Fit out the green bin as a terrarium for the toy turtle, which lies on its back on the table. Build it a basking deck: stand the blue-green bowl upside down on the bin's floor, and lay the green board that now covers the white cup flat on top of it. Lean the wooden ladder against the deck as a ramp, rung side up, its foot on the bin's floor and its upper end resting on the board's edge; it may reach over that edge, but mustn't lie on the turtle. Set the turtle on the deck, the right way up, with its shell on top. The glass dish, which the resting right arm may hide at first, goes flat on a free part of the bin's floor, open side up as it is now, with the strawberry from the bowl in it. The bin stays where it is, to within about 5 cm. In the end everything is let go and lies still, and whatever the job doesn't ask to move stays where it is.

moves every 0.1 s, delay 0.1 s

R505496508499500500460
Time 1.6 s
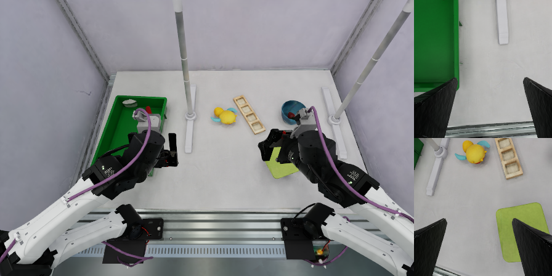C560 R549658336470543585594528519086 L461664334511559580599494491086

R509492516498501500460
R516494527495501498469
R517492532493498496495
R513492530493495496500
R513494529491493495500
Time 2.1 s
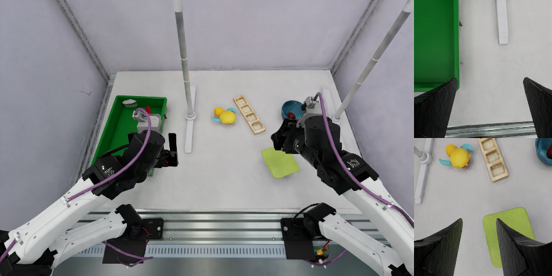C560 R557660345478551583596527508044 L461664334511559580599494491086

R512495528491492495500
R515492532490493494500
R512494526493494495500
R513496525491494495500
R515496526490494495500
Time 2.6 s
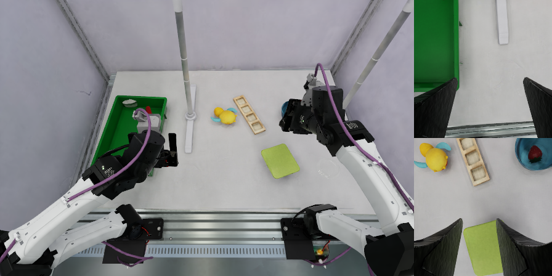C560 R566662358482566573597522504043 L461664334511559580599494491086

R520495533488495494500
R516497526491496495500
R515500523489495494500
R517501522488496494500
R522499531487496493500
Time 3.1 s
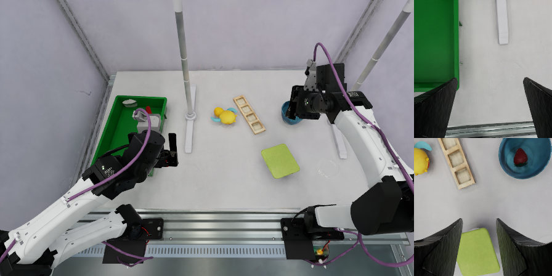C560 R573663369485577562598517502043 L461664334511559580599494491086

R526505533485498493500
R526510529482498492500
R523510525482497492500
R523515522481498492500
R524520519480498491500
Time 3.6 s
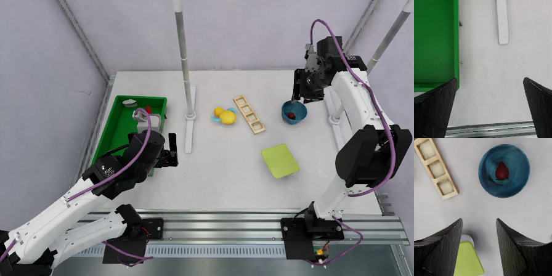C560 R581666385490588547599511500043 L461664334511559580599494491086

R523520515481499491500
R517525507483499492500
R511526497485499493500
R507523492487499494500
R505517496490499494500
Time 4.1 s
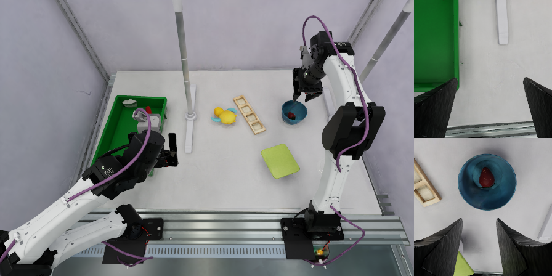C560 R587678392496596527600505499043 L461664334511559580599494491086

R505512500493499495500
R504510499495498496500
R502508497497498497500
R501506497498498497500
R501508497498498497500
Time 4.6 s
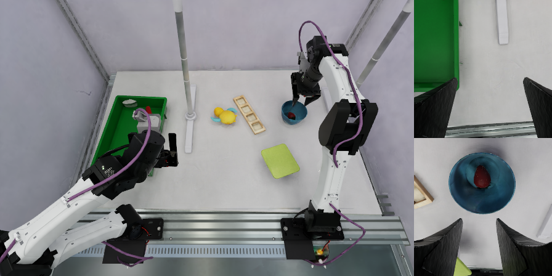C560 R588683392498598522600503498043 L461664334511559580599494491086

R501509499499498497500
R501509500499498497500
R501507501500498498500
R501503502501498498500
R501502501
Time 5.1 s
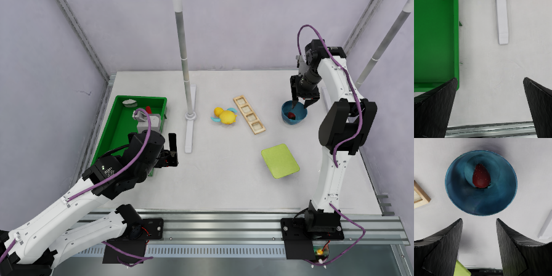C560 R589686391498598520600502498043 L461664334511559580599494491086

hold
hold
R501498501
R501498500
R500498500
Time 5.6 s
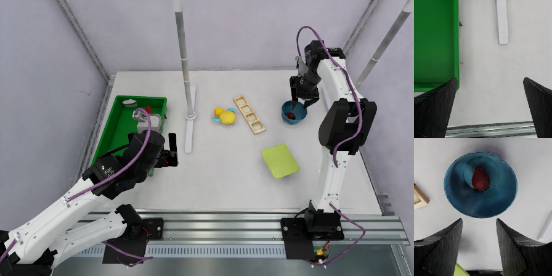C560 R589686392498598520600502499043 L461664334511559580599494491086

hold
R499497500
R499497500
R498498500
R498497500
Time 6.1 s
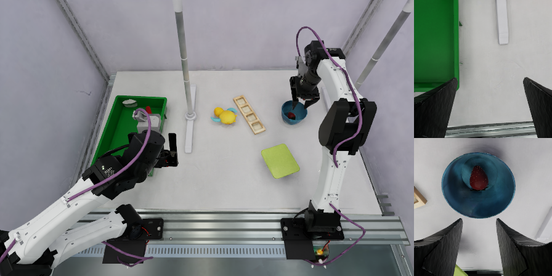C560 R589686392499598520600501500043 L461664334511559580599494491086

R498498500
R499498500
R500498500
R500498500
R500498500
R500506501499499500500
R499514502499498500500
R499527503498496500500
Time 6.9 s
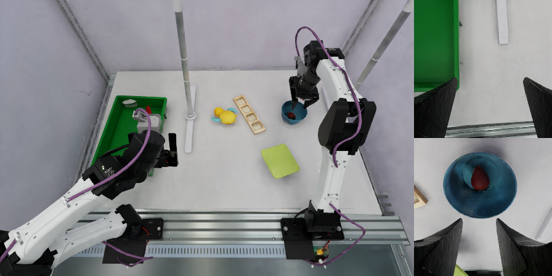C560 R589686392499598520600501500043 L461664334511559580599494491086

R498539505498494500500
R498545507499495500500
R498550510500496500500
R498546512
R500542512
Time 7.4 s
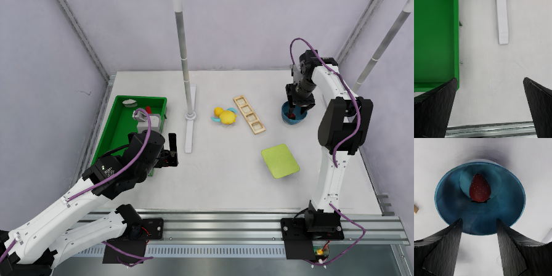C560 R589697392499598519600500504043 L461664334511559580599494491086

R500537511500499501500
R500534507
R499527504
R500523502
R499520500
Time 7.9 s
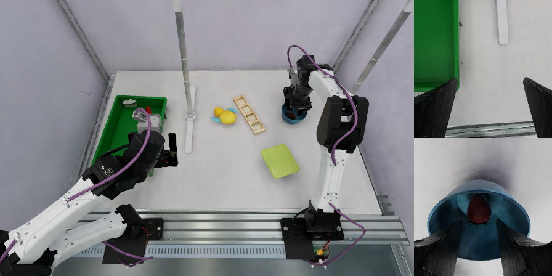C560 R589703395499597522600499505043 L461664334511559580599494491086

R499520498497499501500
R499520497496499501500
R499519497496499501500
R499515498497499501500
R499510499
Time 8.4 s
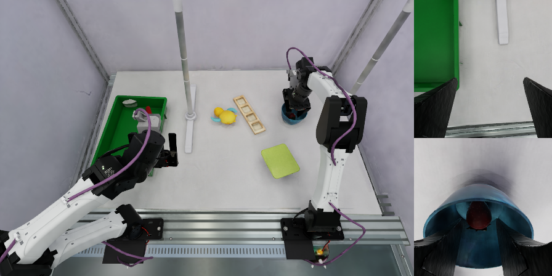C560 R589707395499598521600499506043 L461664334511559580599494491086

R499504500499500501494
R500500500500500500494
R500500500500500500488
R500500500500500500488
R500499500500500500488
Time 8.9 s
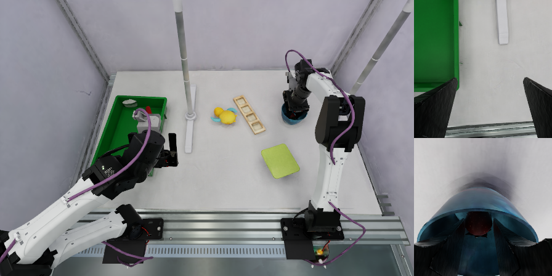C560 R589708394499598520600499506034 L461664334511559580599494491086

R500499500500500500488
R500486505503500500494
R500472510506500500494
R500457509506500500494
R500444507506500500504
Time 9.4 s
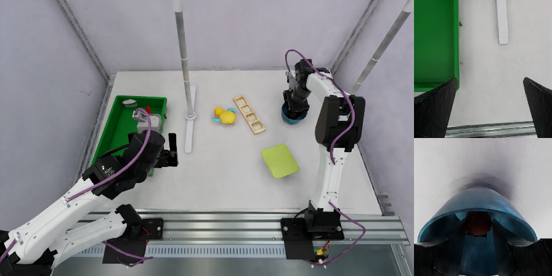C560 R589707395499598521600499506033 L461664334511559580599494491086

R501433501504501500500
R501428494
R508426477
R514430461500503500500
R519445446499503500500
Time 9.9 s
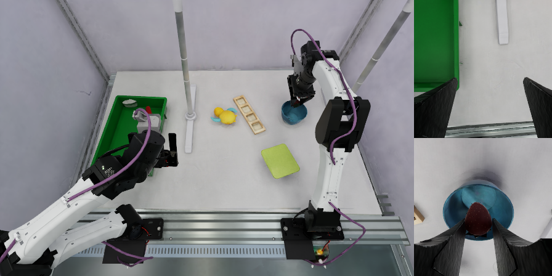C560 R589688397500597525600499506033 L461664334511559580599494491086

R521452443
R521460446
R514471462
R513481464
R514488461500500500500
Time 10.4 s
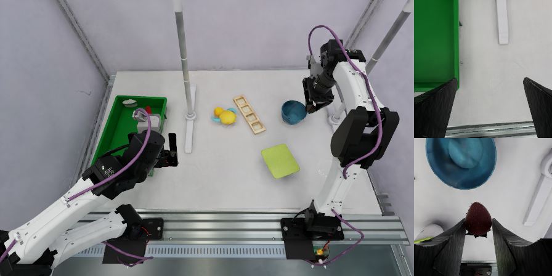C560 R596677381501597524600498503033 L461664334511559580599494491086

R517490455
R514484469503501499500
R516484471505501499500
R515488470505500499500
R517494459503500499500
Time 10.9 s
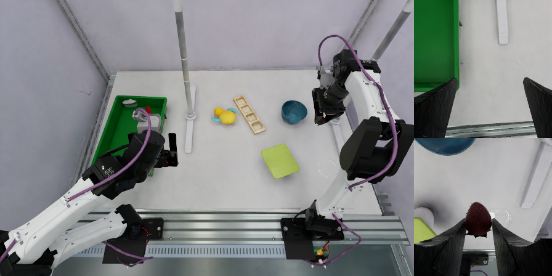C560 R601677367501598521600499502033 L461664334511559580599494491086

R515492469503500499500
R516493471504500499500
R515498471504499499500
R516505462501499500500
R514501470
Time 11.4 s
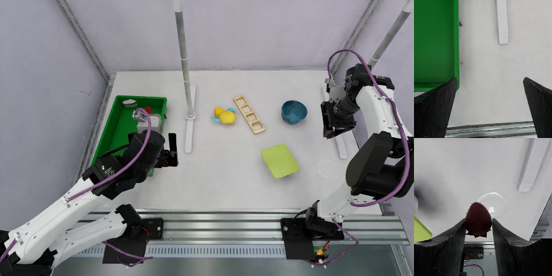C560 R607679353501598518600499501033 L461664334511559580599494491086

R514503474503500499500
R513508474503499499500
R513514468501499499500
R512508476
R509511486503499499500
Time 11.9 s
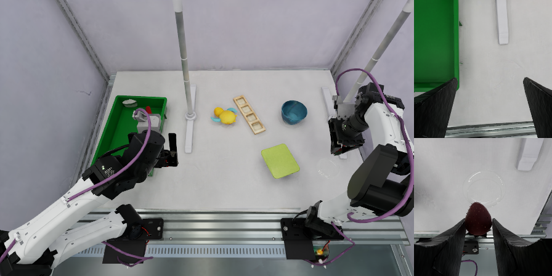C560 R612685339501599515600499499033 L461664334511559580599494491086

R506513494503498499500
R503517495
R503514496502499500500
R503509498
R503507500503500500500
